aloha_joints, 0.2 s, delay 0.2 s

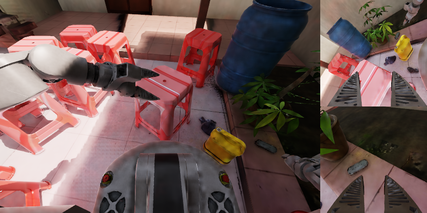R joints -77 -4 49 -109 54 -50 -31, 249 -664 163, 37 -48 -80, -88 -45 -14, 58. L joints 53 72 -1 -145 -21 28 -42, 442 42 522, 43 -69 -58, -82 -3 -57, 90. Base. Head 0 50. Camera 40 26 881, 64 0 -77, 0 -100 0
[0.921, 1.248, -0.019, -2.527, -0.363, 0.493, -0.741, 0.75, -1.337, -0.063, 0.860, -1.903, 0.944, -0.872, -0.535, 0.49, 0.000, 0.000, 0.000, 0.000, 0.879]

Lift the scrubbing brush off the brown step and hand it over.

[0.921, 1.248, -0.019, -2.527, -0.363, 0.493, -0.741, 0.74, -1.337, -0.063, 0.860, -1.903, 0.944, -0.872, -0.536, 0.50, -0.006, -0.019, 0.035, 0.000, 0.880]
